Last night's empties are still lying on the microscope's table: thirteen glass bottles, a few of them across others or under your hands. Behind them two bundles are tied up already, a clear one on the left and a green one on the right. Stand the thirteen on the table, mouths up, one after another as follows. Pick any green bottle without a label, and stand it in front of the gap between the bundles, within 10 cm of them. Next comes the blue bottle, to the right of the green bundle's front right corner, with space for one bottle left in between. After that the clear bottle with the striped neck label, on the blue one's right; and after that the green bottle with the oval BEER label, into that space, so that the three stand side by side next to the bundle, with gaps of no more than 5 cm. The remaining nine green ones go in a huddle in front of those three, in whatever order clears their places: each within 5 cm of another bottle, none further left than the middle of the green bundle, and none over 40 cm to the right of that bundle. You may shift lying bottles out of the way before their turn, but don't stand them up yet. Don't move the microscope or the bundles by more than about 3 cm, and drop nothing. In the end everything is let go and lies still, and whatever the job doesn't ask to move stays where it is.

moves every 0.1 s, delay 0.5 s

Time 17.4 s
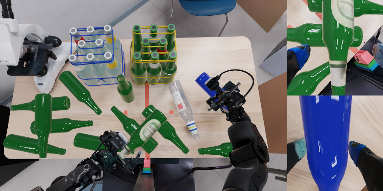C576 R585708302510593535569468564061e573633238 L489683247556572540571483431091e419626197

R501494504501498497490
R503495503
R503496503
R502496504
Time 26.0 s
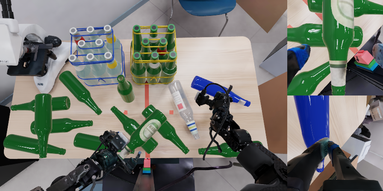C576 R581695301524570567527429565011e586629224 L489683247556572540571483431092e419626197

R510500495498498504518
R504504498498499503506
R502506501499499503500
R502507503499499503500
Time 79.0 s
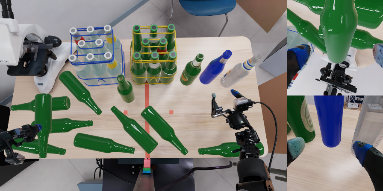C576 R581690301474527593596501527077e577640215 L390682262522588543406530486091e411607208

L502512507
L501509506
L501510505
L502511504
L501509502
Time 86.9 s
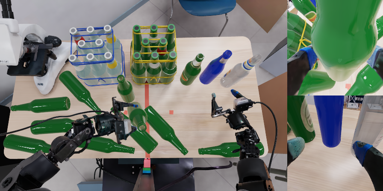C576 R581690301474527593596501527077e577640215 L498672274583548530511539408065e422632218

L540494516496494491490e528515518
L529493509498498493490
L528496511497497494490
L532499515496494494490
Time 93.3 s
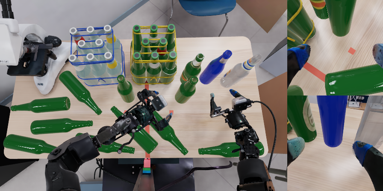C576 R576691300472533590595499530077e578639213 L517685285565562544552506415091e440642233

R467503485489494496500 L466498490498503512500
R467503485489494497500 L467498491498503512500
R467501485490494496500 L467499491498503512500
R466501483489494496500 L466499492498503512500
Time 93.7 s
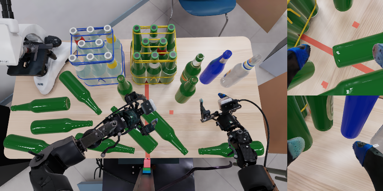C576 R565693295468548582592497538077e581637208 L504685280555574539547512412091e431637230

R466500484490494497500 L466500492498502512500
R466499485490494496500 L466500493498502512500
R464499486489494496500 L464501493497503513500
R463496488491494497500 L465501494497502513500
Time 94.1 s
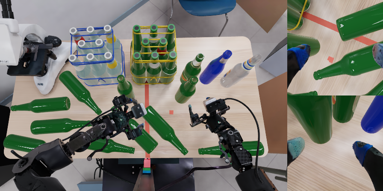C576 R553694289467562571589497545077e581636206 L490684276543583534541516410091e425631227

R463495489491494497500 L466500495498502512500e492492491
R462495489490494496500 L465500494498502512500e493492490
R463494491491494496500 L464501495498501512500
R463493490491494496500 L464501495497502513500
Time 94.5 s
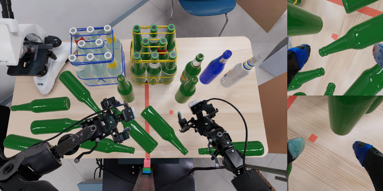C576 R541696282467575557586499552077e580637207 L476685272529591529535519408091e420626225

R463493490490494496500 L463501495497502513500
R463493491491494496500 L464500497498502513500
R464493491492494495500 L462501496498502514500
R463493489490494495500 L461502496498502514500
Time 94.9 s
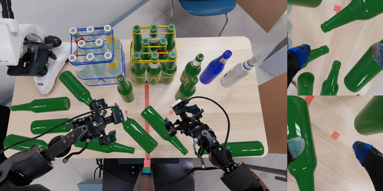C576 R528694277469585543581501558077e576641212 L462685269514596525529520407091e417622222

R465494489491494495500 L462502496497501513500
R469496490492495493500 L463503496497501513500
R470497488491496492500 L462503496497502513500
R470497489491496493500 L462504495497501513500
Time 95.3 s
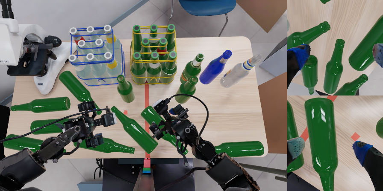C576 R515692272474592528577503564077e567646220 L449686267498598521522521405091e415618220

R475500490492496492500 L462507496496501512500
R481504491493496491500 L465510496496502511500
R486504495496496490500 L469510496496501510500
R489503495496497493500 L478508496497501508500
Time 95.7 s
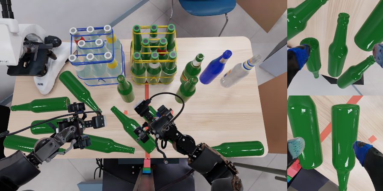C576 R502690267481597514573504568077e556647229 L435687265481597517516520403091e414616218

R494506497498498495500 L484509499498501505500
R497509498498499496500 L490512499498501502500
R497508497498500497500 L491511499498500502500
R498506498 L493509499498500502500
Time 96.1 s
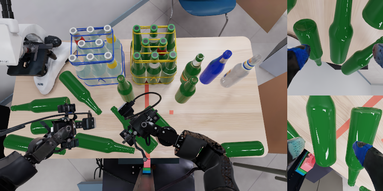C576 R493691263492600503570504571077e548644240 L421690264466593513511518402091e414615217

R498506498e497497504 L495508500
R498506498499499499500e497497505 L495507500499501502500
R499505500 L495506499
R498504500500499498500 L496507499
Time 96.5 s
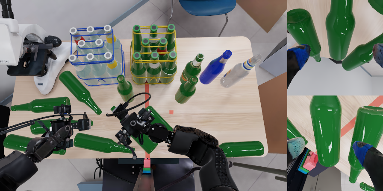C576 R491693262497600500570502572077e544641244 L415693263461592511510516402091e414616218

R497504499 L495506500499500501500
R498502499 L497504500
hold
hold
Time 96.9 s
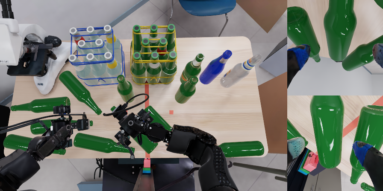C576 R491695261499600499570501572077e543641245 L413696264460591511509516402091e415618219

hold
R498513498500500500516
R497523497500500500516
R499526495499500499509
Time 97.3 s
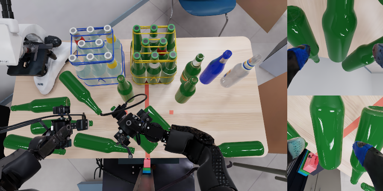C576 R490696261500600499569501572077e541641245 L412697263459591510509515402091e415618219

R500518496
R500514498
R500514498
R501513497
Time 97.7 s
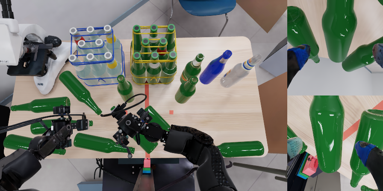C576 R489700261499600500569500572091e540641244 L412697263459591510509515402091e415618219

R501511497
R500509498e495505492
R499509498e494505492
R499508497
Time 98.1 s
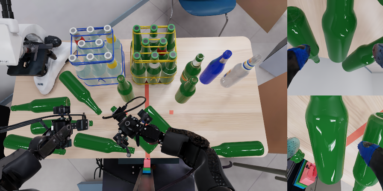C576 R489707261500600500569500572092e539643242 L412697263459591510509515402091e415618219

R500508499
R500506499
R499503499
hold
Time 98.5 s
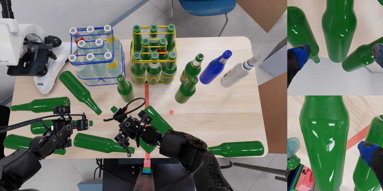C576 R490711260501600500568500573092e537644240 L412697263459591510509515401091e415618219

hold
hold
hold
hold
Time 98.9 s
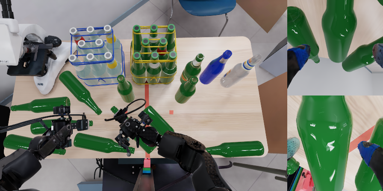C576 R490713260501600500569500573092e536644239 L412697263459591510509515401091e415618219

hold
R500500499499500500460
R500500500500500500460
R500500500500500500460
R500499499500500500460
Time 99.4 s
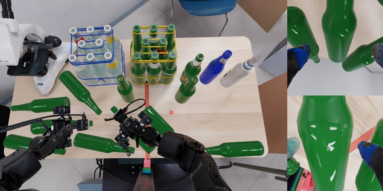C576 R490713260500600499569500573092e536644239 L412697263459591510509515401091e415618219

R500499500500500500460
R501500500500500500460
R503483500501500501490
R505466499502500503490
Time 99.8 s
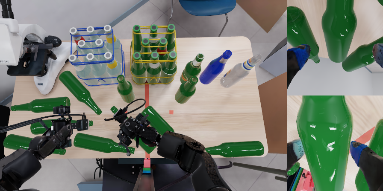C576 R490713260501600499569500573065e536644239 L412697263459591510509515401091e415618219

R512456501508500509490
R518452505513500514490
R514470502508501509490
R503488499503500504490
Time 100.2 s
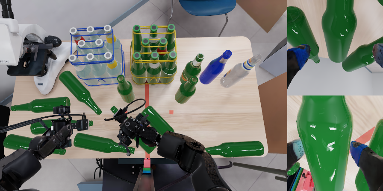C576 R491711260501600499569500572065e540644239 L412697263459591510509515401091e415618219

R494495499
R497497501
R498497502
R498497502
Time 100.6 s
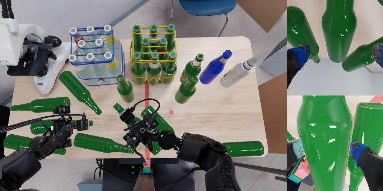C576 R498697260491599509570500571065e552644238 L412697263459591510509515401091e415618219

R498498502
R499498502
R499499502
R500499502
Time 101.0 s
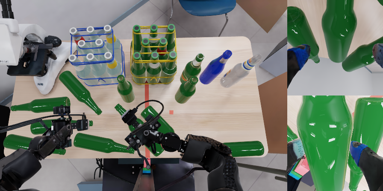C576 R497697259489599509570502572065e554644238 L412697263459591510509515401091e415618219

hold
hold
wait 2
R513488501505501504490
R525476503510502508490
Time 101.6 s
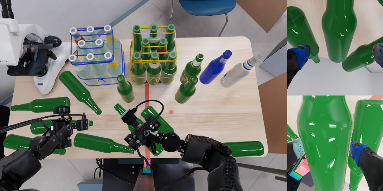C576 R497696260488599509569502572065e556644237 L412697263459591510509515401091e415618219

R537472504513504509490
R539471505514504511490
R537476507514505510490
R534483508514505508490e536481465
R523489505510503506490e522487472
R524492506511504505490
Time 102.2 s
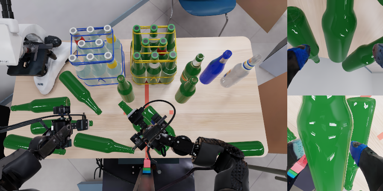C576 R505689262479595521571500570065e566641233 L412697263459591510509515401091e415618219

R528492510514505507490
R523496507510503504490
R524498507510504503490
R526496511514505507490
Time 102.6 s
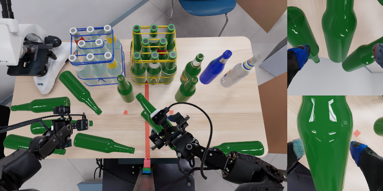C576 R519681266470587540576496565065e583633222 L412697263459591510509515401091e415618219

R537498514516507505490
R538499514516507505490
R536499514516507506490
R537499515517507506490
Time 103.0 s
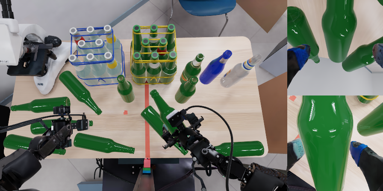C576 R526678270464575555580494560065e590624214 L412697263459591510509515401091e415618219

R537499516517508506490
R537499517516508505490
R523500511510505503490
R521502513509505504490e493515493
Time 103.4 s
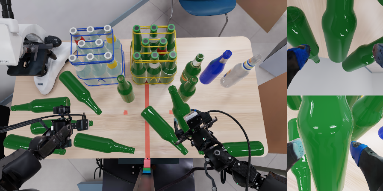C576 R540677277463556574586491550065e593618210 L412697263459591510509515401091e415618219

R524501520512506507490e488523494
R525501519511507504490
R524502521511507503490
R523502526513507506490
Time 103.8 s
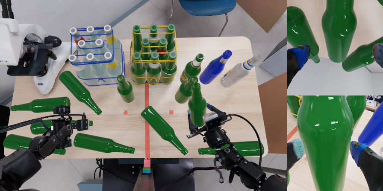C576 R552676283468538587591488539065e593620208 L412697263459591510509515401091e415618219

R521502524511507505490
R518507522510508504490
R512510520510507504490
R508513518508506504490
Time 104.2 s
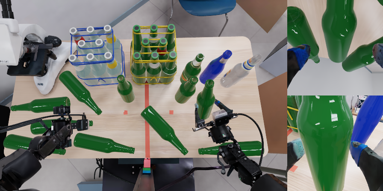C576 R560678290472524593595492531065e588627207 L412697263459591510509515401091e415618219

R506510512506504503490
R505508507504503502490
R503508504503501501490
R501508503
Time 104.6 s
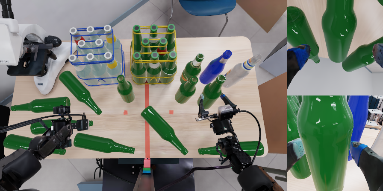C576 R566682299480509598598497520065e581636211 L412697263459591510509515401091e415618219

R501506502502501500490
R501504502
R500504502
R500504502503500501490
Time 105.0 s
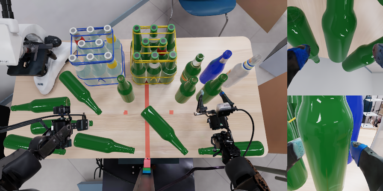C576 R567686303484504599599499516065e574642216 L412697263459591510509515401092e415618219

R501504502503501501490
R501502501
hold
hold
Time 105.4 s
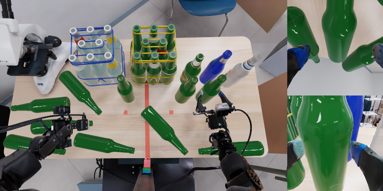C576 R567690304485504599599499515065e570644220 L412697263459591510509515401092e415618219

hold
R500500499500499499524
R500499499500500500524
R500500499500500500520
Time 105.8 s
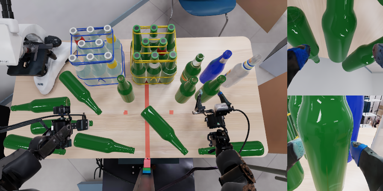C576 R567691304486501599599500514065e567645223 L412697263459591510509515401092e415618219

R500504498
R500504498
R500503499
R500502499
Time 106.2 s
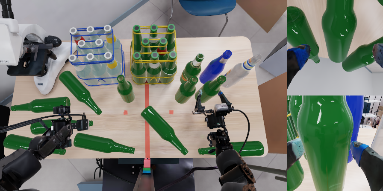C576 R567689305485499599599500515084e567645223 L412697263459591510509515401092e415618219

R501502487 L494513502
R502501474 L488527504
R503502475 L488525500
R504500476497499496500 L487525500
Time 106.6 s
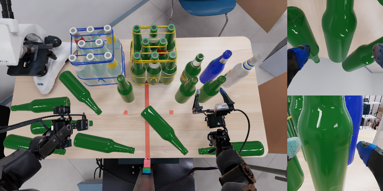C576 R567689305486499599599500514088e568645221 L412697263459591510509515401092e416619220

R503499474494498491500 L485530503
R503500480494498493500 L487522500
R501500483493497492500 L492508498e505509498
R501499482491496488500 L498501500e502505496
R502500479490496485500
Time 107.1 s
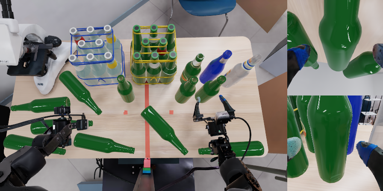C576 R568690296484502599599498516088e572643214 L408707265460591510508515401092e418623221

R499501479489495485500
R498500481489495486500
R499501481489494486500
R498502481489494486500
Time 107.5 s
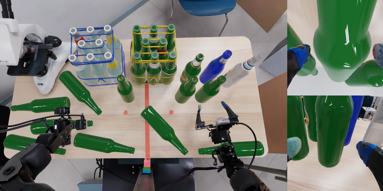C576 R570691287482516597597484520088e580637208 L405712265459590510508515401092e420627223

R499502480489495485500
R499501480489495486500
R499502481489494486500
R500502481489494486500
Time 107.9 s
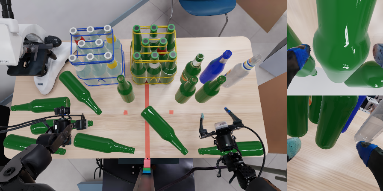C576 R571692280482534592590467530088e588628204 L405713265459591510509515401092e420628222

R500501481489495486500
R500501480489495485500e505484501
R500501481489494486500e504486500
R502500482489495486500
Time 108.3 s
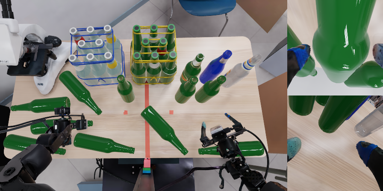C576 R572693272486551585578453542088e593619205 L405713265459591510509515401092e420628222

R504499483490495486500
R502499482490494486500
R503501479488494486500
R503500480489494486500
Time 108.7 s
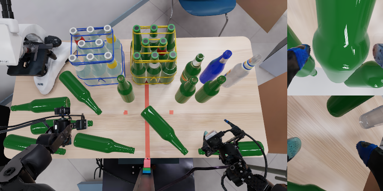C576 R572694263492567574563446556088e595612206 L405713265459591510509515401092e420628222

R504499480489494486500
R504499480488494487500
R505499480489494487500
R506499481489493486500
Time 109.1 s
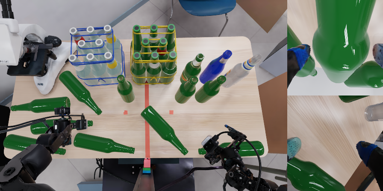C576 R575694256504577563546442568088e596607208 L405713265459591510509515401092e420628222

R507499480488493487500
R509499481488493487500
R510499483488493487500
R511501484489493488500
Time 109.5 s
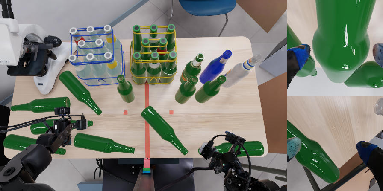C576 R578693249516584552527446579088e597605210 L405713265459591510509515401092e420628222

R510501488491493490500
R508501492493495492500
R506504497496497495500
R504507500498499498500
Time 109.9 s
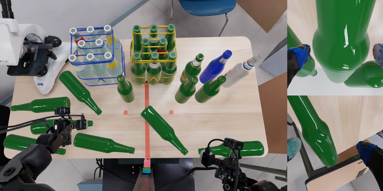C576 R582693240530587539509457590088e597604210 L405713265459591510509515401092e420628222

R505507501498499498500
R505506502498499498500
R505506503499499498500
R505506503499499498500
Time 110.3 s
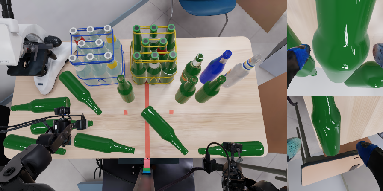C576 R585694237536587532497466594088e597605210 L405713265459591510509515401092e420628222

R503505502
R501502503
R500501502
R500500502
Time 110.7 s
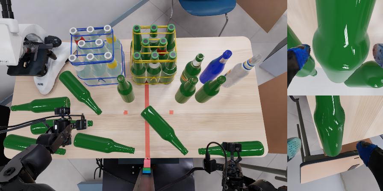C576 R588696236539587530495469595088e597607209 L405713265459591510509515401092e420628222

R500500502
R500500502
hold
hold
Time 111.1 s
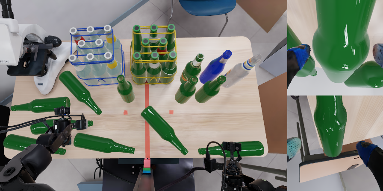C576 R588698237540587530494470595088e596608209 L405713265459591510509515401092e420628222

hold
L500500500500500501460
L499500500500500501460
L500500500500500500460
L500500500500500500460
L500500500500500500460
L500500500500500500460
L505483500501500499490
L510467500502499497490
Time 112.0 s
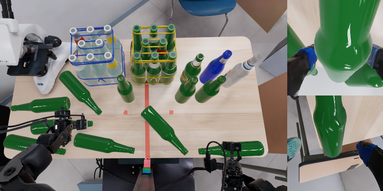C576 R588698237540587530494470595088e596608209 L405713265458590510508515401065e420628222

L521459505505497493490
L528456512509495491490
L521473510507498494490
L505488508505501499490
